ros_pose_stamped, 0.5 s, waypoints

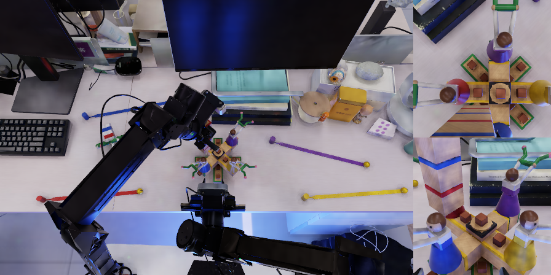R 241 12 164, 96 0 -27, 0 -100 1, 45. L 365 42 237, 36 -33 -87, -67 -74 1, 31. Camera 13 3 945, 43 4 -90, 4 -100 -3
right_pose: {position: {x: 0.2408, y: 0.0122, z: 0.1638}, orientation: {x: 0.796, y: 0.004, z: 0.606, w: 0.003}}
right_gripper: {position: 0.0446}
left_pose: {position: {x: 0.3655, y: 0.0425, z: 0.2370}, orientation: {x: 0.903, y: -0.347, z: 0.236, w: 0.094}}
left_gripper: {position: 0.0310}

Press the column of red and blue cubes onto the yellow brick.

right_pose: {position: {x: 0.2408, y: 0.0118, z: 0.1634}, orientation: {x: 0.795, y: 0.004, z: 0.606, w: 0.004}}
right_gripper: {position: 0.0457}
left_pose: {position: {x: 0.3642, y: 0.0274, z: 0.2385}, orientation: {x: 0.900, y: -0.352, z: 0.238, w: 0.097}}
left_gripper: {position: 0.0181}
